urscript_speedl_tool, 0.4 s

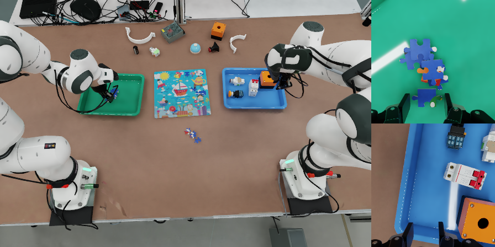R 433 924 621, 0 100 0, -18 0 98, 36. L -441 1057 629, 0 100 0, 80 0 -59, 49. Camera 1076, -1 91 41, 100 1 0

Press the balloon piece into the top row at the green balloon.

speedl(in_tool([0.000, 0.000, 0.000, 0.00, 0.00, 0.00]), a=5) # right
rq_move(152) # right
speedl(in_tool([-0.003, 0.001, 0.008, 0.00, 0.00, 0.00]), a=5) # left
rq_move(117) # left
